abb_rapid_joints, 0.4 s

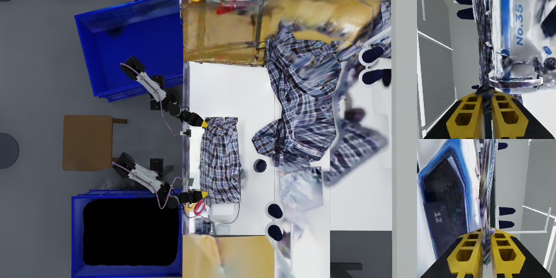R joints -37 48 21 26 -49 -90, 292 -315 266, 98 20 -1, 1 -1 100, 7. L joints -45 60 26 34 -20 91, 290 41 271, 91 -42 0, 1 3 -100, 9. Camera 301 -64 2017, 0 2 -100, 100 0 0
T_ROB_R: MoveAbsJ [-37.2,47.8,21.0,26.2,-48.9,-89.8], vmax, fine, tool0;
T_ROB_R: g_MoveTo 6.9;
T_ROB_L: MoveAbsJ [-44.7,59.8,25.8,34.0,-20.2,91.4], vmax, fine, tool0;
T_ROB_L: g_MoveTo 8.7;

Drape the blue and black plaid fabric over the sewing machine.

T_ROB_R: MoveAbsJ [-36.9,47.5,20.8,26.6,-47.1,-89.6], vmax, fine, tool0;
T_ROB_R: g_MoveTo 0.0;
T_ROB_L: MoveAbsJ [-44.6,59.8,25.7,33.0,-20.0,91.3], vmax, fine, tool0;
T_ROB_L: g_MoveTo 0.0;
